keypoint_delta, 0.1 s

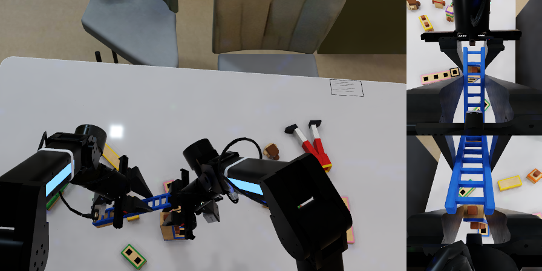R -80 871 289, -63 75 -20, -8 19 98, 33. L -113 802 298, 66 75 -11, 6 -19 -98, 31. Camera 1023, 1 86 50, 100 -1 0

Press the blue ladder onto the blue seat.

R501503498501507530506496467 L500500500498506531502494470
